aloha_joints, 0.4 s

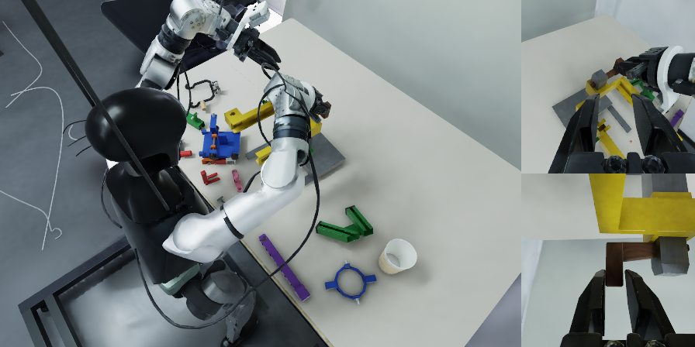R joints -121 -37 76 34 -31 -36 73, 421 -52 265, 73 -12 -68, 14 99 -2, 16. L joints -117 52 -37 39 -56 82 -45, 370 65 345, 49 -72 -49, -73 -65 22, 30. Camera -35 -357 824, 34 40 -85, 76 -65 0
[-2.038, 0.906, -0.653, 0.680, -0.973, 1.426, -0.778, 0.36, -2.113, -0.649, 1.331, 0.597, -0.536, -0.620, 1.269, 0.19]

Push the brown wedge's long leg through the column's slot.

[-2.038, 0.906, -0.653, 0.680, -0.973, 1.426, -0.778, 0.37, -2.120, -0.638, 1.341, 0.617, -0.529, -0.632, 1.271, 0.32]
